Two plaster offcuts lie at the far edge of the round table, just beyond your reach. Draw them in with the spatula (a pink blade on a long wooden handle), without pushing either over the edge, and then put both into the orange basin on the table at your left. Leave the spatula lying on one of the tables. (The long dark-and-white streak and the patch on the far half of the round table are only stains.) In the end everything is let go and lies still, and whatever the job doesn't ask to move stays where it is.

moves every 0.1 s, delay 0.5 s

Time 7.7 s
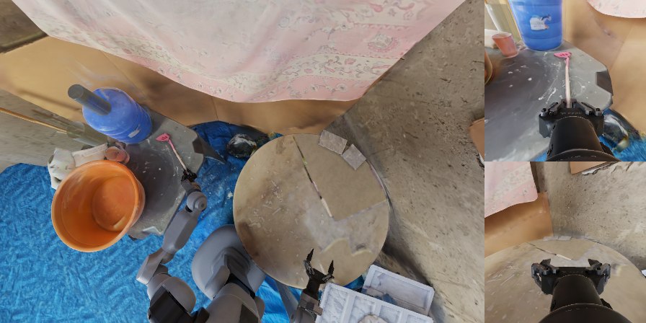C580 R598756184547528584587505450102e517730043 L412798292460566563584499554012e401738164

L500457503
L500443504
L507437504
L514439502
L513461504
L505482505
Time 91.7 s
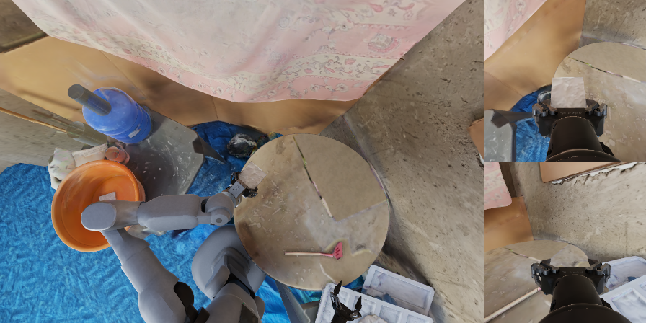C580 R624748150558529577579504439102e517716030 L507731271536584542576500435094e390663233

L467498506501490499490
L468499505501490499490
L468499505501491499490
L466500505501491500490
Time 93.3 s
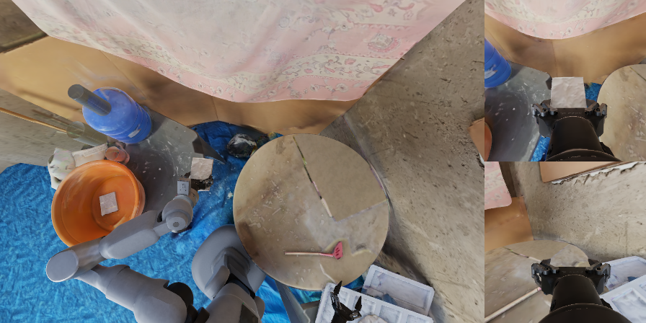C580 R624748150558529577579504439102e517716030 L450730278506583555600499491094e365669195

L466502498500495500490e496477470
L464501498501496500490
L464501496500497500490
L464502494
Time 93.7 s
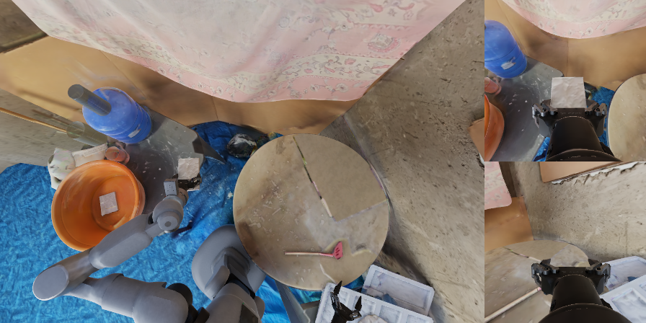C580 R624748150558529577579504439102e517716030 L436731278497583556600500505094e362664185

L466502494501498500490e503475467
L464502492e506467468
L464501492500498501490
L464501492500497500490
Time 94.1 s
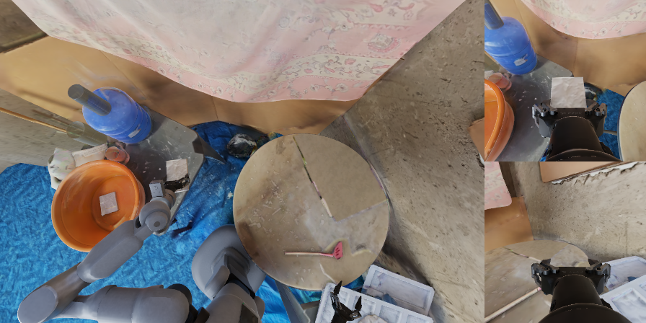C580 R624748150558529577579504439102e517716030 L424732276495583556599499511094e361659173

L466503491e510471477
L468502491500498500490e512463482
L477500494
L483500496500498500490
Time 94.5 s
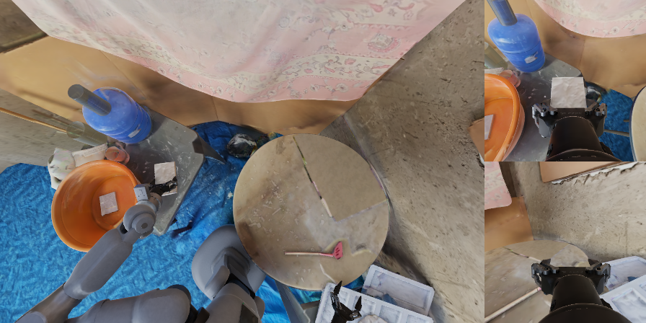C580 R624748150558529577579504439102e517716030 L408734273493583555599499513094e363650158

L484500495e509476495
L483500495e511470498
L485500496
L488500498
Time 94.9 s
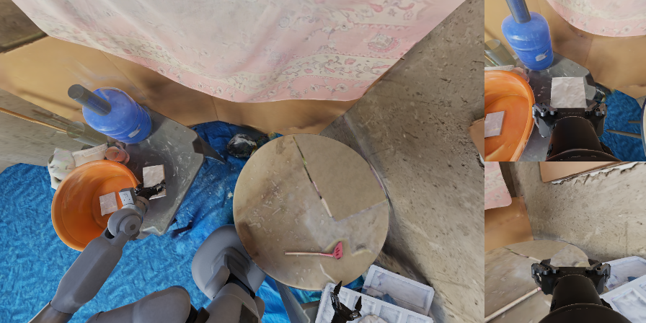C580 R624748150558529577579504439102e517716030 L395735269492583555599499516094e366640149

L490500498e507483501
L492499498501499500490e508479504
L491500497
L493500498
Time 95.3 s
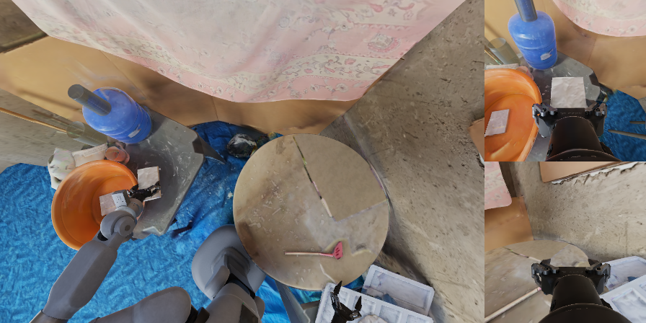C580 R624748150558529577579504439102e517716030 L389735267491583555599499517094e369632148

L493500499
L495499500e504490503
L498499500e504490504
hold
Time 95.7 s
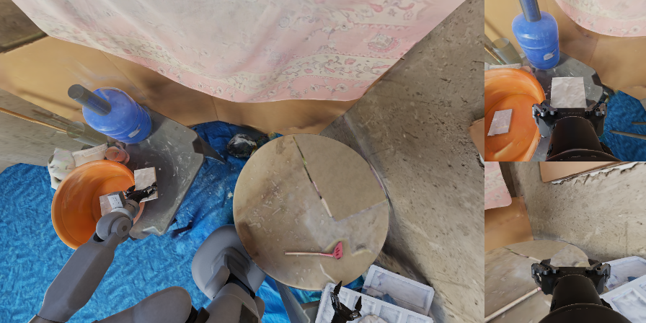C580 R624748150558529577579504439102e517716030 L386735266491583555598499517094e372627148

L500498501
L501498501
L500498501
L500498501
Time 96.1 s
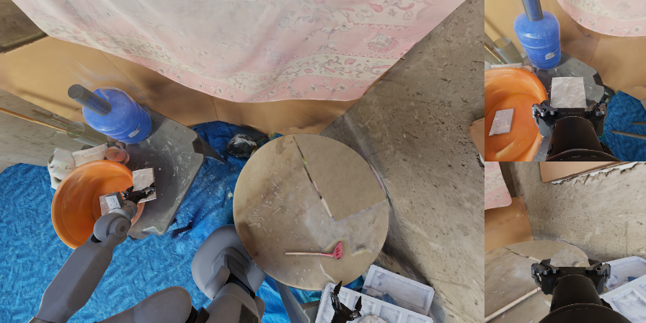C580 R624748150558529577579504439102e517716030 L384736265491583555598499518094e373625147

hold
hold
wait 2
L489501497500499500490
L478503494
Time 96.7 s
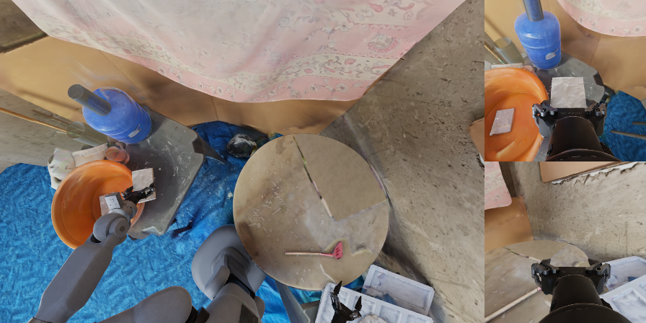C580 R624748150558529577579504439102e517716030 L383736265491583555598499518094e373624148

L466505490499497500490
L463505489500497500490e507488497
L464504490500497500490e508486500
L462505488499497501490
L463505489
L464505489500497500490
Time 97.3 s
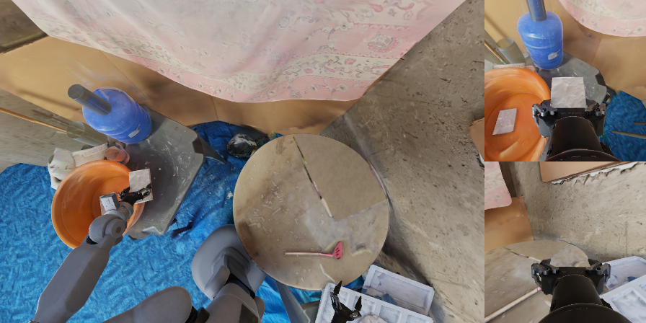C580 R624748150558529577579504439102e517716030 L378736264491583555598499518094e374624146

L464505490500497500490e502496501
L463505489e502495503
L463505488499497501490
L463506489499497501490
